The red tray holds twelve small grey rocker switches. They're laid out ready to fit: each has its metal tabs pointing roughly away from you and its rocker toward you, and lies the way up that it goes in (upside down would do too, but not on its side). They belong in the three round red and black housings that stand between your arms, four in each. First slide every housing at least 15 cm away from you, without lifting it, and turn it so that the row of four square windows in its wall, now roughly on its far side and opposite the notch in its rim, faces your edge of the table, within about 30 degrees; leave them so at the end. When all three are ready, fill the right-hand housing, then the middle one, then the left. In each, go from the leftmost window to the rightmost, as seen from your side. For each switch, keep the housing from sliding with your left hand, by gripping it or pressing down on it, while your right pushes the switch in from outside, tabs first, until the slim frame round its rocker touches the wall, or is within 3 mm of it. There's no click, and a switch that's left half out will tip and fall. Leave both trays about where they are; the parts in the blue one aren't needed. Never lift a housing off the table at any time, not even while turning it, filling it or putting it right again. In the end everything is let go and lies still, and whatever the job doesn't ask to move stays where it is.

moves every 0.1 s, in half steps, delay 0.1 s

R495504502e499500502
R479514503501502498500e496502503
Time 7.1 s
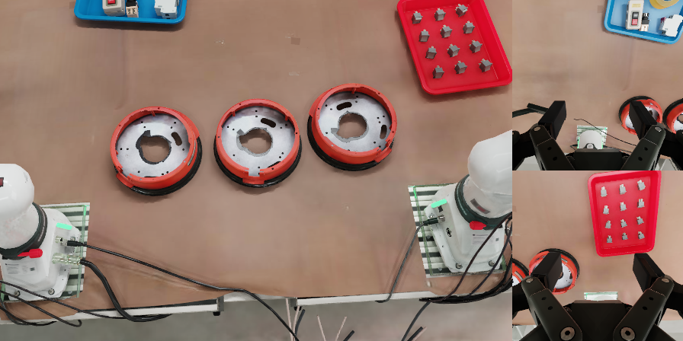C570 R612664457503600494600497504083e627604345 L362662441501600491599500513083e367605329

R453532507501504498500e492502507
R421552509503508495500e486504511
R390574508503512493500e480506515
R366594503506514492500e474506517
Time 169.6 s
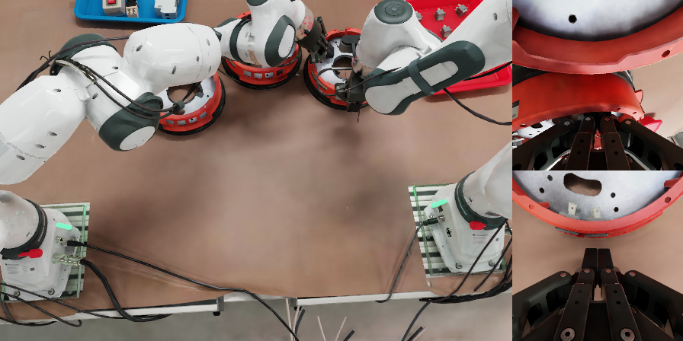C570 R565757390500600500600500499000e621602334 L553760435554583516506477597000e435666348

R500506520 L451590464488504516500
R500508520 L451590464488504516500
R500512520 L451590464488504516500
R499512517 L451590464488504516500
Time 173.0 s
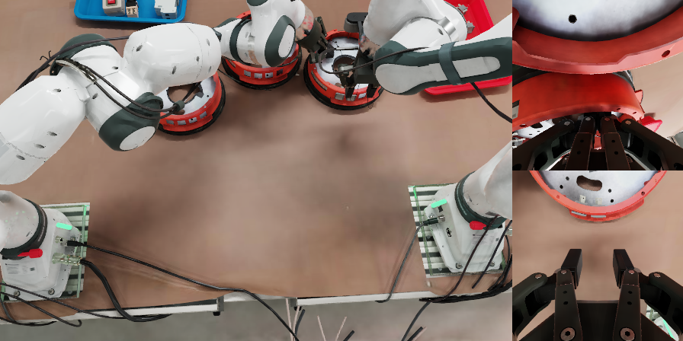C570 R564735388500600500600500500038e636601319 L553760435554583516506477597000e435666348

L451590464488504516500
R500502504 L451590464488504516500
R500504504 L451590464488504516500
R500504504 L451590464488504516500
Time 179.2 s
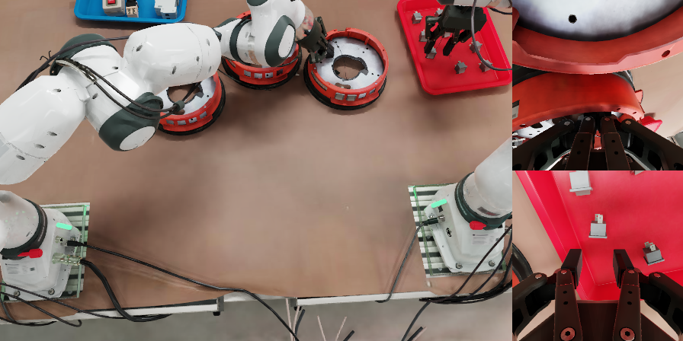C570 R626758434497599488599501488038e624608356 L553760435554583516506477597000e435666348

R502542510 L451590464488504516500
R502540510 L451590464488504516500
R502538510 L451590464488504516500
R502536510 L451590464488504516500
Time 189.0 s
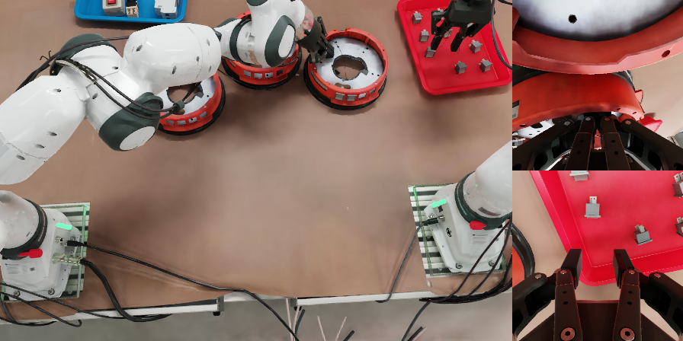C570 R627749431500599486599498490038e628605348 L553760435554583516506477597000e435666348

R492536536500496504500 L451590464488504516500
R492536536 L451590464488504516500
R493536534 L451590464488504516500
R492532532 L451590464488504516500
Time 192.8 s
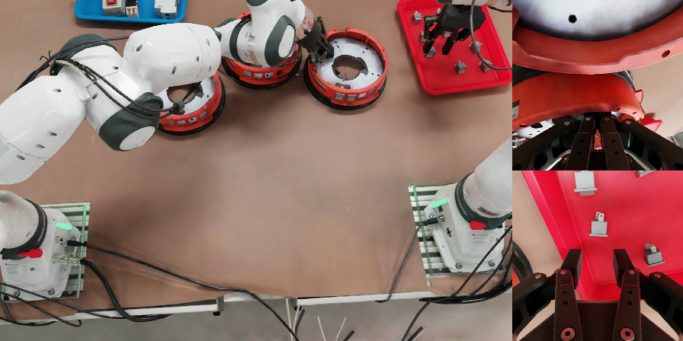C570 R626758435498599487600501491038e623609357 L553760435554583516506477597000e435666348

R505542513 L451590464488504516500
R505538513 L451590464488504516500
R505536513 L451590464488504516500
R504536515 L451590464488504516500
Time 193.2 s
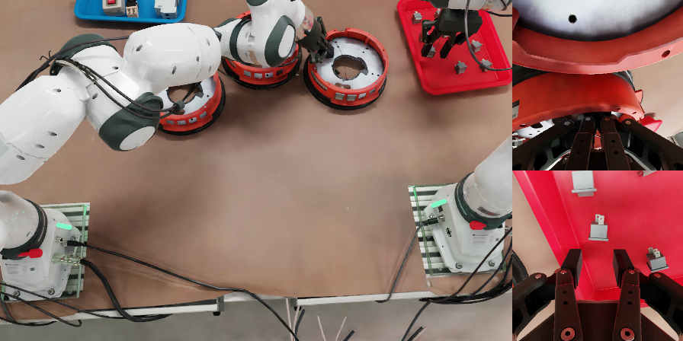C570 R626762434498599487600501491038e622610359 L553760435554583516506477597000e435666348

R504536515 L451590464488504516500
R504532515 L451590464488504516500
R505528513 L451590464488504516500
R504524515 L451590464488504516500
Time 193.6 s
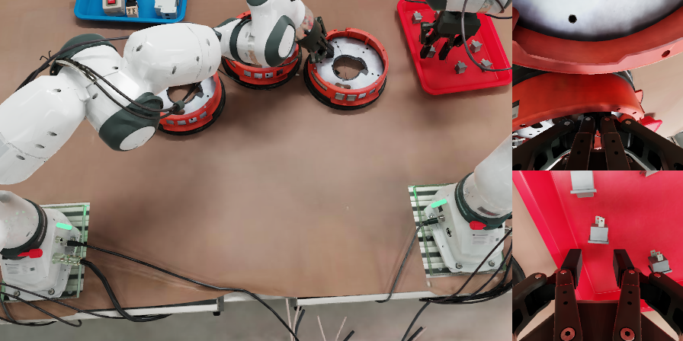C570 R626763434498599487600501491038e622611360 L553760435554583516506477597000e435666348

R504520515 L451590464488504516500
R504520515 L451590464488504516500
R504520515 L451590464488504516500
R505518513 L451590464488504516500
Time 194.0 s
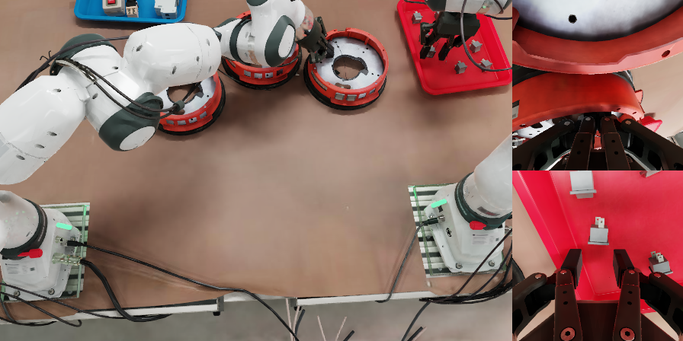C570 R626764435498599487600501491038e621611361 L553760435554583516506477597000e435666348

R503514512 L451590464488504516500
R502508510 L451590464488504516500
R501502507 L451590464488504516500
R498498504 L451590464488504516500
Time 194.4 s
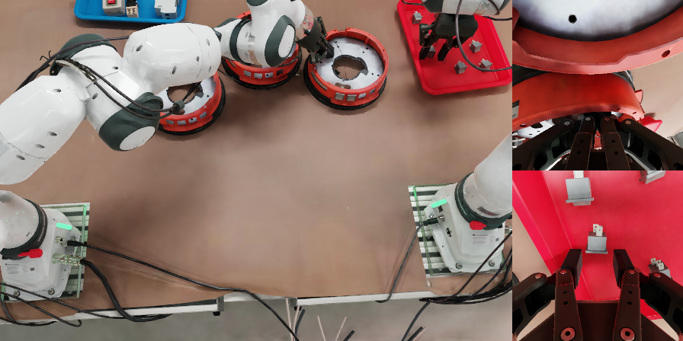C570 R627767436499599487600499491038e620613363 L553760435554583516506477597000e435666348

R498494499 L451590464488504516500
R499494497 L451590464488504516500
R498494495 L451590464488504516500
R498496495 L451590464488504516500
R498496495 L451590464488504516500
R498496495 L451590464488504516500
R498496495 L451590464488504516500
R498496495 L451590464488504516500
R498496495 L451590464488504516500
R498496495 L451590464488504516500
R498496495 L451590464488504516500
R498496495 L451590464488504516500
R498496495 L451590464488504516500
R498496495 L451590464488504516500
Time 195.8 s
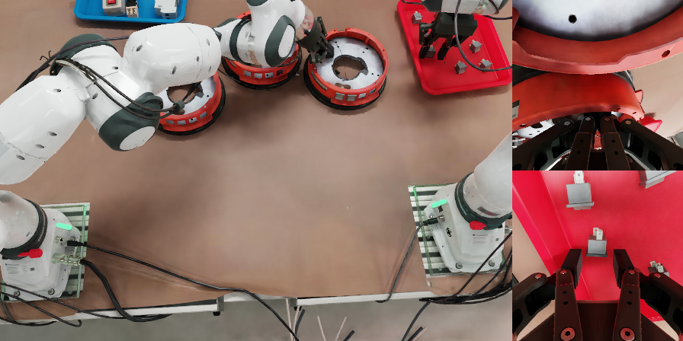C570 R626766437499599487600500491038e620613363 L553760435554583516506477597000e435666348

R500496496 L451590464488504516500
R501498498 L451590464488504516500
R502500501 L451590464488504516500
L451590464488504516500
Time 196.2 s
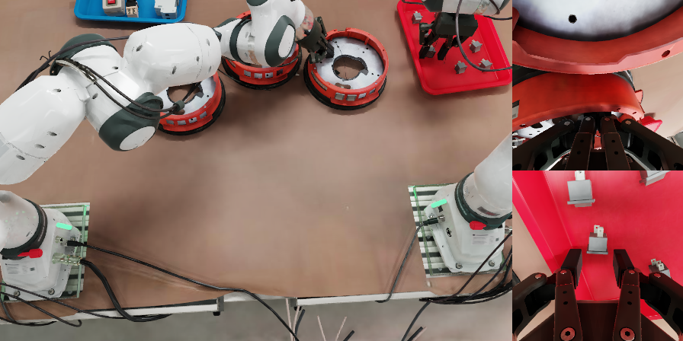C570 R626766436499599488600500491038e620612363 L553760435554583516506477597000e435666348

L451590464488504516500
L451590464488504516500
L451590464488504516500
L451590464488504516500
L451590464488504516500
R501502503 L451590464488504516500
R501502503 L451590464488504516500
R503502504 L451590464488504516500
R503502504 L451590464488504516500
R501502503 L451590464488504516500
R501502503 L451590464488504516500
L451590464488504516500
R501502503 L451590464488504516500
R501502503 L451590464488504516500
R501502503 L451590464488504516500
L451590464488504516500
L451590464488504516500
L451590464488504516500
L451590464488504516500
L451590464488504516500
R502504501 L451590464488504516500
L451590464488504516500
L451590464488504516500
L451590464488504516500
R500500500500500500462 L451590464488504516500
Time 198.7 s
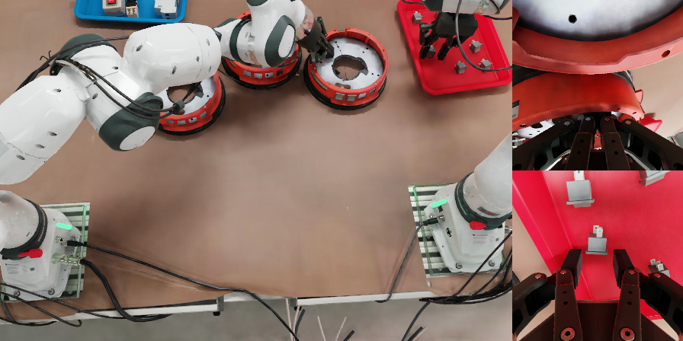C570 R626766436499599487600500491038e620612363 L553760435554583516506477597000e435666348

R500498500500500500462 L451590464488504516500
R498496499500500500463 L451590464488504516500
R498498499500500500476 L451590464488504516500
R498498499500500500476 L451590464488504516500
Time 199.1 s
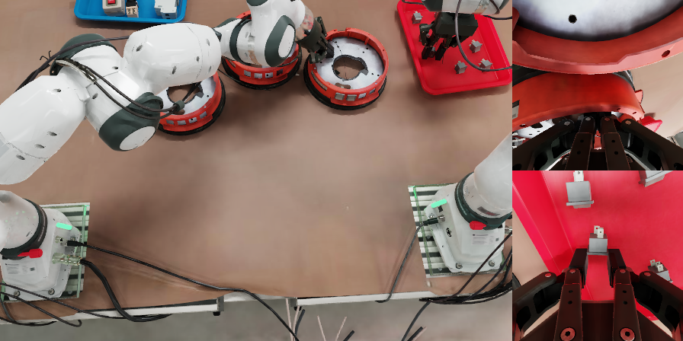C570 R626766436499599487600500491024e620612363 L553760435554583516506477597000e435666348

R499498497500500500476 L451590464488504516500
L451590464488504516500
L451590464488504516500
L451590464488504516500
L451590464488504516500
L451590464488504516500
L451590464488504516500
L451590464488504516500
L451590464488504516500
L451590464488504516500
L451590464488504516500
L451590464488504516500
L451590464488504516500
L451590464488504516500
L451590464488504516500
L451590464488504516500
R498482499 L451590464488504516500
R498466499 L451590464488504516500
R500444500 L451590464488504516500
R502426501 L451590464488504516500
R503410499 L451590464488504516500
R501400498 L451590464488504516500
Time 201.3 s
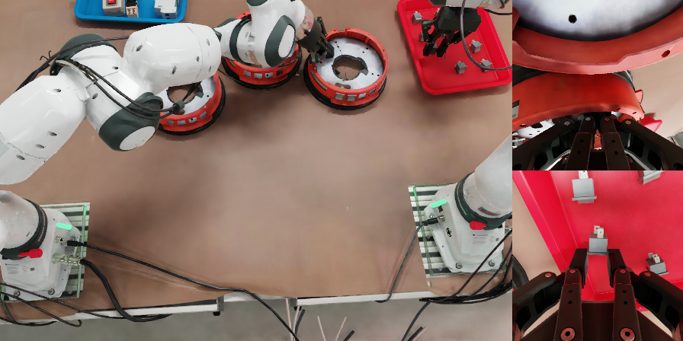C570 R626759436498599486600501492024e622610358 L553760435554583516506477597000e435666348

R488404483503496499490 L451590464488504516500
R474414470504492497490 L451590464488504516500
R458440449506488496490 L451590464488504516500
R446464432506486496490 L451590464488504516500
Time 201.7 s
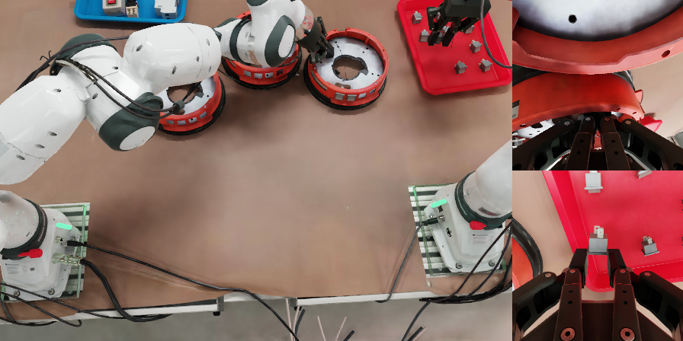C570 R623746434498599487600501495024e627605348 L553760435554583516506477597000e435666348

R441482424506486496490 L451590464488504516500
R437490422508486497490 L451590464488504516500
R439490427510484498490 L451590464488504516500
R441490433512484499490 L451590464488504516500
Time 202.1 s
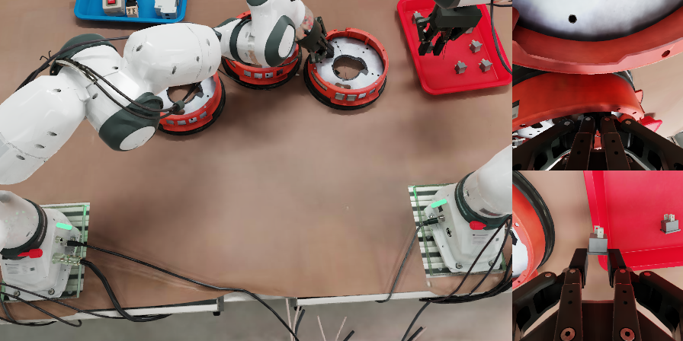C570 R613745422500599487600501503024e631603339 L553760435554583516506477597000e435666348

R440488434513484500490 L451590464488504516500
R439488436513484500490 L451590464488504516500
R440488439515486501490 L451590464488504516500
R440488439515486501490 L451590464488504516500
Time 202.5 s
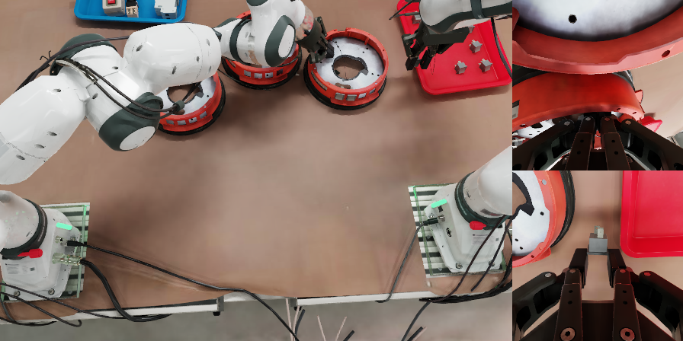C570 R602744410500599489599501513024e635602330 L553760435554583516506477597000e435666348

R439488438515484501490 L451590464488504516500
R440488439515484501490 L451590464488504516500
R440488439515484501490 L451590464488504516500
R438488440515484501490 L451590464488504516500
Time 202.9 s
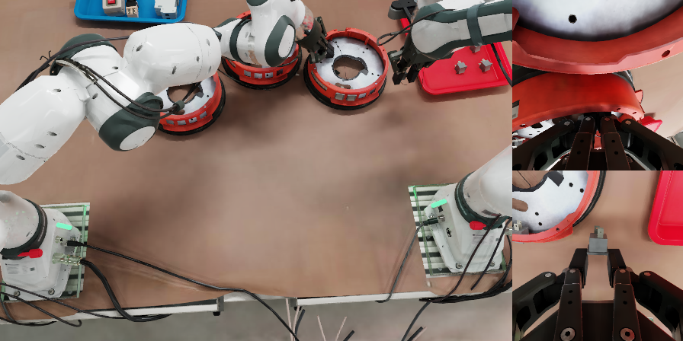C570 R593744400500600491598501520024e638601324 L553760435554583516506477597000e435666348

R439488442515486501490 L451590464488504516500
R439488442515486501490 L451590464488504516500
R439488442514486502490 L451590464488504516500
R442506449514486502490 L451590464488504516500
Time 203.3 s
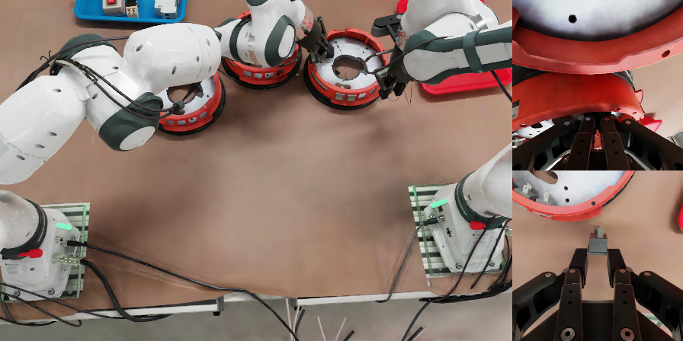C570 R584743390502600494596500529024e640602319 L553760435554583516506477597000e435666348

R445522452514488504490 L451590464488504516500
R461546471510492502490 L451590464488504516500
R474562485507498503490 L451590464488504516500
R486570502 L451590464488504516500
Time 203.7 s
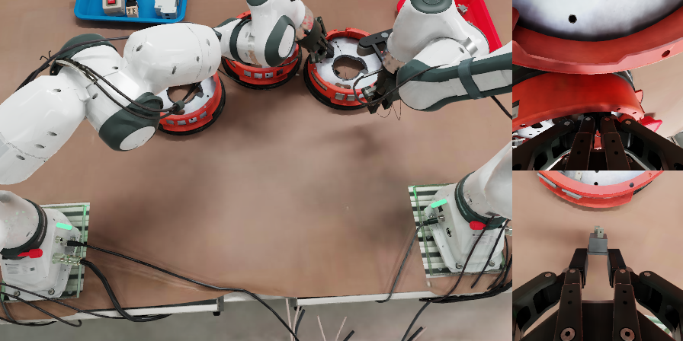C570 R578747383500600499594500535024e639602319 L553760435554583516506477597000e435666348

R490574513 L451590464488504516500
R491562515 L451590464488504516500
R488546525 L451590464488504516500
R485530533 L451590464488504516500
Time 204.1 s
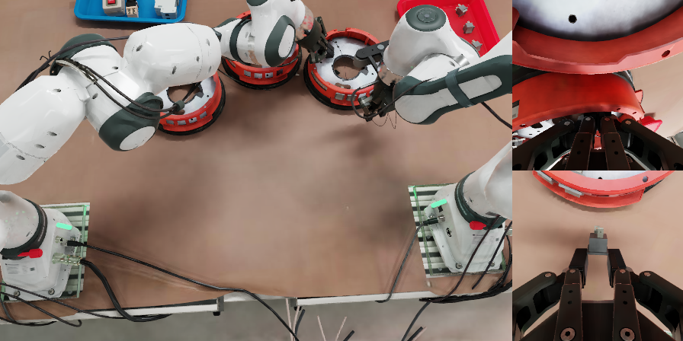C570 R578756382500600499594500535024e633601325 L553760435554583516506477597000e435666348

R480516542 L451590464488504516500
R479508545 L451590464488504516500
R482506538 L451590464488504516500
R485506533 L451590464488504516500
